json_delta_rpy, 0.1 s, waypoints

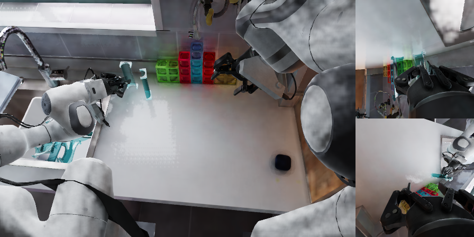R 470 -53 400, 0 57 -82, 18 81 56, 88. L 600 320 247, 71 -49 -50, 62 78 12, 16. Camera -106 -12 1117, 53 11 -84, 10 -99 -6

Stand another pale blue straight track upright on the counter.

{"right": {"position": {"x": 0.5, "y": 0.1, "z": 0.3}, "rotation": {"roll": -0.2, "pitch": -0.3, "yaw": 0.1}}, "left": {"position": {"x": -2.8, "y": 0.5, "z": 1.4}, "rotation": {"roll": 0.1, "pitch": 0.5, "yaw": 0.1}, "grip": 0.19}}
